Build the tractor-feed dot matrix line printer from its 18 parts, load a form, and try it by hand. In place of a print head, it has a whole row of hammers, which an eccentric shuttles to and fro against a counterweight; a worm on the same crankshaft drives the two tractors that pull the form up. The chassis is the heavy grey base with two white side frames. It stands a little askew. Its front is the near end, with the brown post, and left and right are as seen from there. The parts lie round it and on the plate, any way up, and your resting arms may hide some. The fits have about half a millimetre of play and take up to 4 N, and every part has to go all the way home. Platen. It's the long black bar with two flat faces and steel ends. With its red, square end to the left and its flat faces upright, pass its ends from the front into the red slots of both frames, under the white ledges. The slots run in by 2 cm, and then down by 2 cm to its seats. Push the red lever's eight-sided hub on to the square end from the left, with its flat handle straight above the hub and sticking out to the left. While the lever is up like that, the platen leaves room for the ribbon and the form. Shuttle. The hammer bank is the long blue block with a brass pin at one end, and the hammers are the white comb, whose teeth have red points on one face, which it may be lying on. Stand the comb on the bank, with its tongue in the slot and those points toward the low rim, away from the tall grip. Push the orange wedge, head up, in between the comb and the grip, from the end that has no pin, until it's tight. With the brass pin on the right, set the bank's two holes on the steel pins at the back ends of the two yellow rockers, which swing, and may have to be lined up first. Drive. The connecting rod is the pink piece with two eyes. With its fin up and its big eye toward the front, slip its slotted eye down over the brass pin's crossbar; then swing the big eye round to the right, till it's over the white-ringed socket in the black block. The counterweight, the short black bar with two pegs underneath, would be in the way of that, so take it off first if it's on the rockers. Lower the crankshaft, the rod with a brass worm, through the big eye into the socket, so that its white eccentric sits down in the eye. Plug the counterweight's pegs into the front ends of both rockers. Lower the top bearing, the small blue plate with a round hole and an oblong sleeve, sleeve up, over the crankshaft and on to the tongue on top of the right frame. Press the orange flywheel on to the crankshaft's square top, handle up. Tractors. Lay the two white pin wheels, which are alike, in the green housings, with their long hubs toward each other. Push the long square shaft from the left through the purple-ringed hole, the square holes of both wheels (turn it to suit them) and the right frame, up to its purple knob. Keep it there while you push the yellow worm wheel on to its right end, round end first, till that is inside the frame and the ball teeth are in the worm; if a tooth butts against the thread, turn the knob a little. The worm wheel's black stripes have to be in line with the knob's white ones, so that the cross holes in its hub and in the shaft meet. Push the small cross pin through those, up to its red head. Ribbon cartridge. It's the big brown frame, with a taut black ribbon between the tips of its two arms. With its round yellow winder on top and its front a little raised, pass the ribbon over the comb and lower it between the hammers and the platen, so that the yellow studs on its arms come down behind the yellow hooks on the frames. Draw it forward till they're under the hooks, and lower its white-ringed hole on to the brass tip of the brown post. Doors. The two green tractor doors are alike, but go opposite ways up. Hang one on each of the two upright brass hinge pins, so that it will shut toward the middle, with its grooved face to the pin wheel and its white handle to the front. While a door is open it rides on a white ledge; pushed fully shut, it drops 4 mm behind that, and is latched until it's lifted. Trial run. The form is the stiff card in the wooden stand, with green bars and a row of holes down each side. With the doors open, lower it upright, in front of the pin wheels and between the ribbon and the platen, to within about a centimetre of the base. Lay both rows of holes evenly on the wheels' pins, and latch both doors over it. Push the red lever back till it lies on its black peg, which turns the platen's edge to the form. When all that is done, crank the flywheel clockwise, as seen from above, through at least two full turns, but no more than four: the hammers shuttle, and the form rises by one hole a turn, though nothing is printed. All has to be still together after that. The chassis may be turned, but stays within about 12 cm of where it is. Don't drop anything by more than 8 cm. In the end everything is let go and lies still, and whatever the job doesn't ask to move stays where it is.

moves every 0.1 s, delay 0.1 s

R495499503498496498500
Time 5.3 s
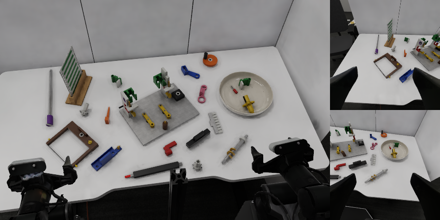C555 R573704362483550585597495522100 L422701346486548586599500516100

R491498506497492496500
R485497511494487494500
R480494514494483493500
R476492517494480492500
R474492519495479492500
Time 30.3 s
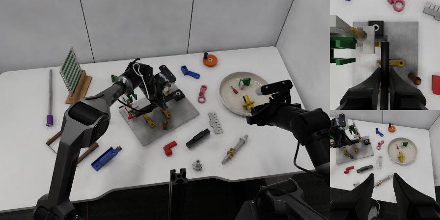C555 R564690383478571567595501530033 L495745426525595517555501416013

L500500501
L500499502501499499490
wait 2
L497499506
L493500509
L492499512
L492500513
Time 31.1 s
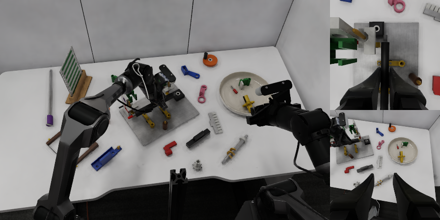C555 R564691382478571567595501530033 L495745427525595519554502416013

L491502512
L491504511
L490503513
L491501512
L493501508
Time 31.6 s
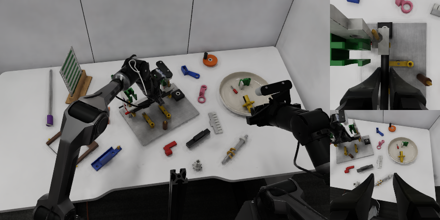C555 R564691382478571567595501530033 L492745431525595519555503416013

L494501507
L495501507
L495501507
L497501506
L498501504
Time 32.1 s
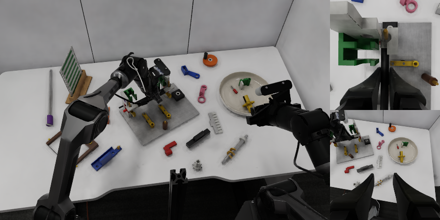C555 R564690382478571567595501530033 L491745434525595519554503416013

L498501502
L498501502
L499502501
L500501501
hold
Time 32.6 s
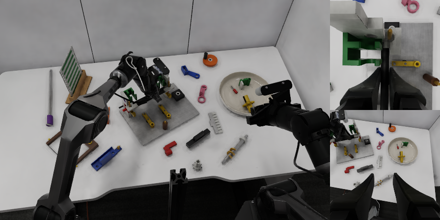C555 R564690382478571567595501530033 L490745435525595519555502416013

hold
hold
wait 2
L497501503
L495500506
L494500508
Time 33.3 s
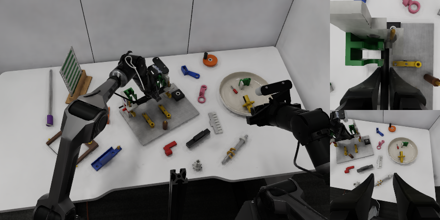C555 R564690382478571567595501530033 L490745435526595519555501416013

L493501510
L495501506
L498501502
L499504500
L499507500
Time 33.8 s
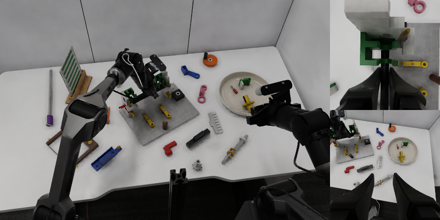C555 R564690382478571567595501530033 L488745438526595518555501417013

L499510500
L500511500
L500512500
L500513500
L499513501
L499513501
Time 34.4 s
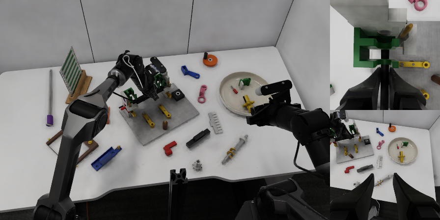C555 R564690382478571567595501530033 L488748438526595518555501416013

L499510501
L499506500
L499504500
L499504500
L499504500
L499503500
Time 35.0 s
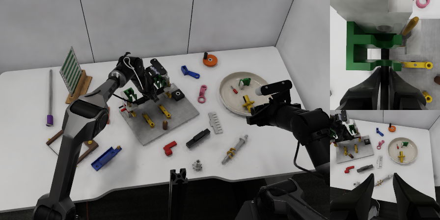C555 R564690382478571567595501530033 L488750438526595518555501416013

L499504500
L499503500
L499503500
L500503500
L500503500
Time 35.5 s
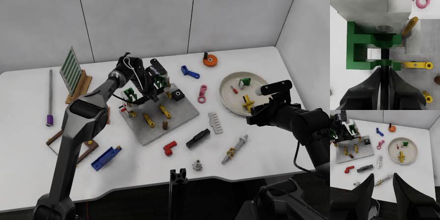C555 R564690382478571567595501530033 L488750438526595519555501417013

L499503500
L499503500
L500502500
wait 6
R495502504497501503500
R490503507493503506500 L499500500
R483506511489506510500 L499500500500500499514
R479509514486508512500 L500500500500500499509
R476512515485510513500 L497488497500500500506
R474513516484511513500 L494471495
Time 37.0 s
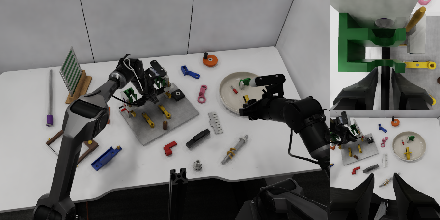C555 R559693386475577558596514523033 L487752438526595518555501416022

R474513515485511512522 L491455495501499499500
R474512514486511511522 L490446495502498499500
R480509511489509508512 L492452496502498499500
R481509510491509507500 L488452495503495498500
R480510510490509507500 L484451493503493498500
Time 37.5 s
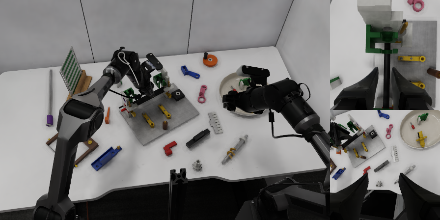C555 R550699391472585545596529506055 L485742437526595519555501417022

R480510509490509507500 L481451491503492498500
R479512509490509506500 L478452489503492498500
R478513508490509506500 L476453487503491498500
R478513508490510505500 L477455486502491498500
R478514508490511505500 L476455484503491498500
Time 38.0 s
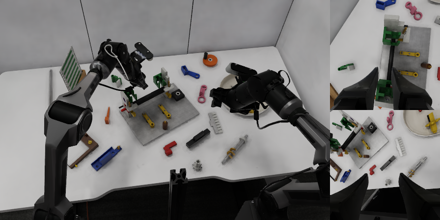C555 R541705394471590533593534488055 L477725434525593526564504423022

R477515507490511505500 L475456481503491498500
R478515506490510504500 L476458480503491498500
R477516505490511504500 L475459479503490498500
R477518504490511503500 L474460477504490498500
R478518504490511503500 L475462477504490498500
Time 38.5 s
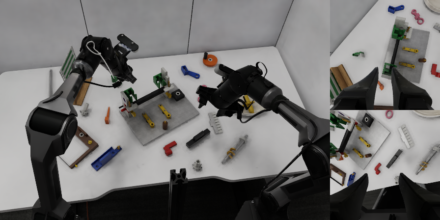C555 R532713396472593522589534469055 L467710429524591533573506432022

R478519503490511502500 L475464475504490497500
R477520502490512502500 L475464473504489497500
R477519501490511501500 L476466473504490497500
R478521499490512501500 L475467472505490497500
R477522498490512500500 L474469469505489497500
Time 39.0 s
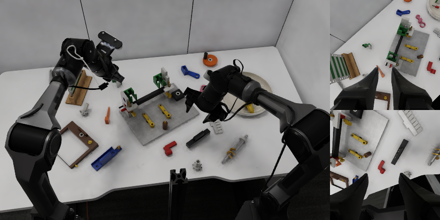C555 R524721396475596512583528453055 L458700421521589540581507442022

R479522498491512500500 L476471469504490497500
R479523497491513499500 L476472469505489497500
R479524496490513499500 L476474466505489497500
R480523495491512499500 L477477466504489497500
R481524494491512498500 L477479465505489497500
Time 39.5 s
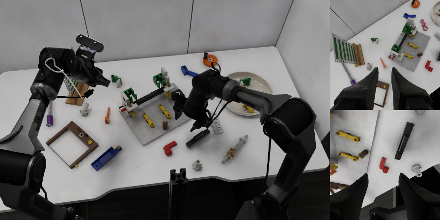C555 R515732394479598501574516435055 L448689408518586548589507455022

R480526493491513497500 L477481462505488496500
R482524493492512497500 L479483463505489496500
R483524491492512497500 L479485462506489496500
R484524490493512497500 L479488460506488496500
R485522491493511497500 L481489463506489497500
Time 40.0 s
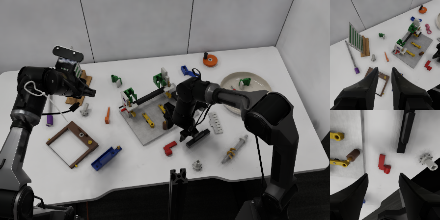C555 R508743391485598492564504423055 L439684394514582556595505469022

R488520492494510497500 L481492462507488496500
R489517493495509497500 L481495461507488496500
R492513494496507498500 L483497463507489496500
R495508496498505499500 L485500467507489496500
R497502498 L487502470507490497500
